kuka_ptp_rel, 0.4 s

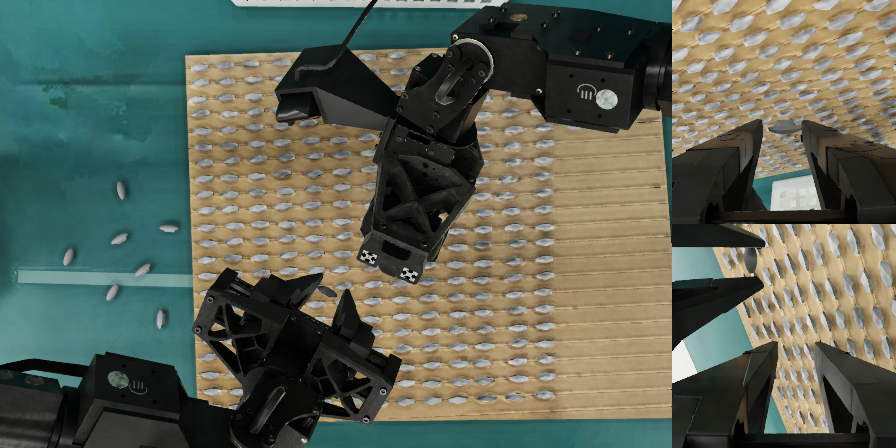R joints -17 20 9 45 65 -16, 4 -19 97, -59 24 -77, 71 -31 -64, 15. L joints -17 17 13 32 59 83, -37 39 80, 40 -21 -89, 45 89 0, 17. Camera -5 10 686, 5 3 -100, 1 -100 -3

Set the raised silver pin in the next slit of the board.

R: PTP_REL {A1 1.56, A2 1.20, A3 -0.51, A4 3.02, A5 -2.01, A6 0.89}
R: GRIP(15.8)
L: PTP_REL {A1 -0.90, A2 1.94, A3 -3.42, A4 -0.06, A5 1.63, A6 -0.55}
L: GRIP(13.5)
